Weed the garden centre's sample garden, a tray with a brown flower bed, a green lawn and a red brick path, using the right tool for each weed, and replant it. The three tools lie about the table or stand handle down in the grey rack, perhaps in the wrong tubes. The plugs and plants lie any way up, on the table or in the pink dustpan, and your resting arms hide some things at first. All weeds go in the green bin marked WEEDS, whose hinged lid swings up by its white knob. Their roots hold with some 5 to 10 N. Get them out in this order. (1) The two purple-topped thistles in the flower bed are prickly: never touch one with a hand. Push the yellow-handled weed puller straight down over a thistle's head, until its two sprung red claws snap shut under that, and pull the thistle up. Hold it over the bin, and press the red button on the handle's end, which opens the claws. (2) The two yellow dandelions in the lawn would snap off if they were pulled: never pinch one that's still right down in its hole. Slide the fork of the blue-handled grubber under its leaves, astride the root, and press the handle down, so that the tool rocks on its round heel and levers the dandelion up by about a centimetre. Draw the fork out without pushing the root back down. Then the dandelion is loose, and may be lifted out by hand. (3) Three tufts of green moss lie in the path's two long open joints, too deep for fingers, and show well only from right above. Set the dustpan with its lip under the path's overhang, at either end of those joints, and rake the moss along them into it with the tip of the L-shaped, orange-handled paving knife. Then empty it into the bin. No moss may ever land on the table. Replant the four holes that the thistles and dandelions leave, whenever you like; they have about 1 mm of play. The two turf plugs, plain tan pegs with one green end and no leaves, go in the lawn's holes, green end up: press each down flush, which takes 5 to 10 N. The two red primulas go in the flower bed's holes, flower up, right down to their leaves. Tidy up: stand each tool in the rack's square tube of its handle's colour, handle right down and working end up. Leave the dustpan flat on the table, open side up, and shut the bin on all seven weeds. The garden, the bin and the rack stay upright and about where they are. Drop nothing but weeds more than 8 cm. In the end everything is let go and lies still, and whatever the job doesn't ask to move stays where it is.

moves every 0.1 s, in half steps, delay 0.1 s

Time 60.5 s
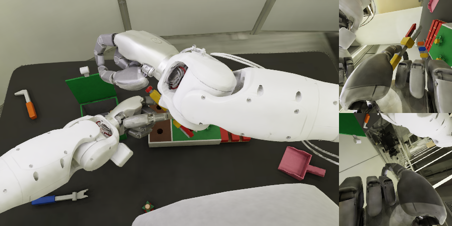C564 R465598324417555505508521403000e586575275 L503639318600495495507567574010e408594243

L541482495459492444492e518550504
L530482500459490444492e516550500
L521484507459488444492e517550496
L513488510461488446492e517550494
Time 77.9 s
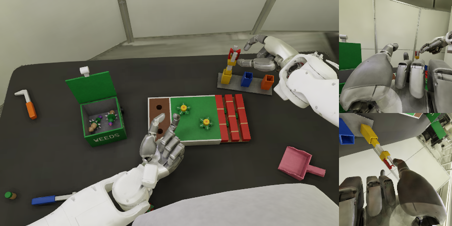C564 R557647371437569534452500412041e613593263 L500648319526429565578555529028e417626232

R504428501
R502442502
R502458500
R502480500
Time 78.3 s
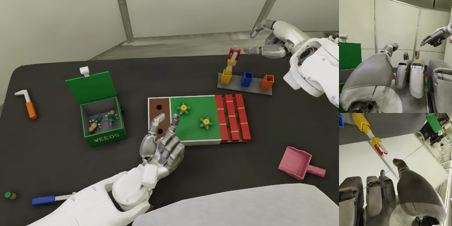C564 R557634371437569535452500412041e616588261 L500648319526429565578555529028e417626232

R502494500
hold
hold
hold
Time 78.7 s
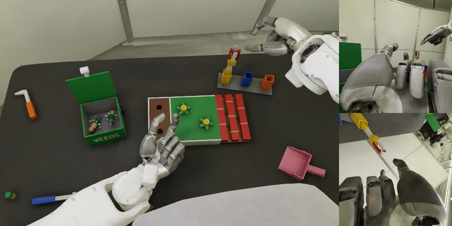C564 R557633371437569535452500412041e616588261 L500648319526429565578555529028e417625233

hold
L502498498502502502500e498496502
L511490493507506509500e495488507
L522482487514514520500e490476515
L527480479518520529500e485464522
L528482473524524535500e480452526
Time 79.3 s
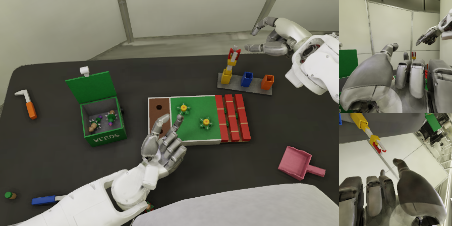C564 R557633371437569535452500412041e616588261 L504645316542428555573563527028e415620235

L523486467529528544500e479442525
L513492463534528551500e475434523
L499502460535528555500e474428517
L483510459535526557500e473422509
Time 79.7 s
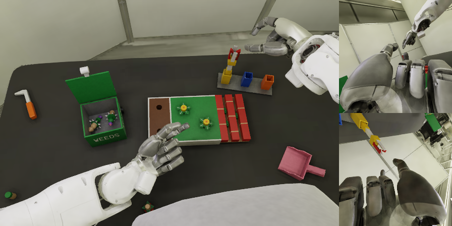C564 R557633371437569535452500412041e616588261 L507644307576441526552580531028e410607239

L466516463535522557500e474422501
L450522465535520557500e473422492
L437522470535518555500e474426482
L429522475531514553500e477432475
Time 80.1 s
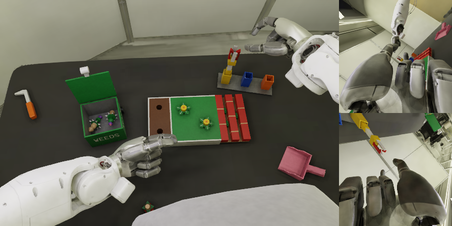C564 R557633371437569535452500412041e616588261 L497649299597476499521586547028e404591238

L424520478530512548500e478440469
L426516480527510542500e480450465
L434514481523508537500e483460463
L440512482522506531500e485468464
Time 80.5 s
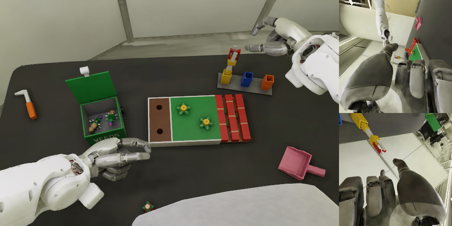C564 R557633371437569535452500412041e616588261 L481653294599511489498577563028e400579232

L449508485519504525500e488476466
L461506487514502520500e491484473
L473504492510502513500e493490479
L484502496505502507500e497496490
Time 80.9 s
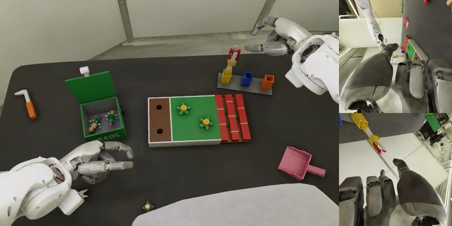C564 R557633371437569535452500412041e616588261 L472654291596527489489568572028e398575226

L494500499e499498496
hold
hold
hold
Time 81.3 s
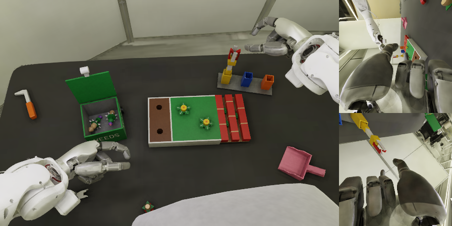C564 R557633371437569535452500412041e616588261 L471654292595528489489568572028e398574225

hold
L496508497501500504500e500498500
L482524498506502513500e501494504
L464542497513504524500e505488509
L446554495522506535500e506482513
L427560490527512544500e508476513
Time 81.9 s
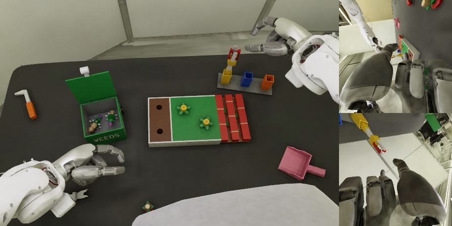C564 R557633371437569535452500412041e616588261 L464663290589545490480558579028e399572227

L411558486530518550500e510472515
L399548485533524553500e512468514
L390538479533530553500e514464514
L387524473532534551500e515464512
